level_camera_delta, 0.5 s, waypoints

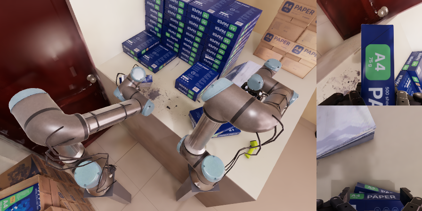R 602 900 658, 0 100 0, 40 0 -92, 88. L -138 843 766, -16 79 59, -10 -61 79, 50. Camera 1082, 1 83 56, 100 -1 0

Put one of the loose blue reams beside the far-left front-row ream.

R500500500 L498456538486493497462
